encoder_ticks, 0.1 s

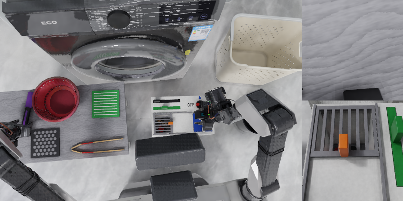R joints 17 109 -36 -16 17 -68, 267 -188 384, 5 42 -91, 99 -11 1, 35. L joints 40 115 -56 -9 -30 -132, 347 547 422, 43 -1 -90, 27 95 12, 48. Camera 196 25 1400, 17 -2 -99, -14 -99 0
2244,3291,1643,1867,2246,1279,35,2504,3357,1412,1946,1702,541,48

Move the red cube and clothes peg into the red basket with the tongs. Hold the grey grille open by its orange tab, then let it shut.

2244,3291,1641,1869,2246,1278,36,2523,3299,1382,2047,1684,630,48
